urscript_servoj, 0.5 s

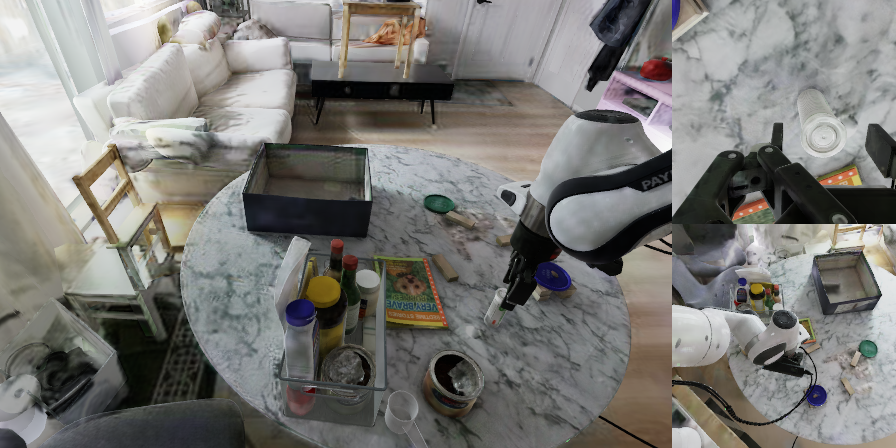R joints -1 10 -9 -138 4 149 -42, 493 -92 93, 0 -1 -100, -46 89 -1, 64. Camera 369 454 597, 59 -51 -63, -63 -78 5
servoj([-0.0159, 0.1692, -0.1629, -2.4000, 0.0732, 2.5989, -0.7251])
rq_move(70)

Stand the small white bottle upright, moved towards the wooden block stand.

servoj([-0.0224, 0.2409, -0.1496, -2.3800, 0.1047, 2.6463, -0.7503])
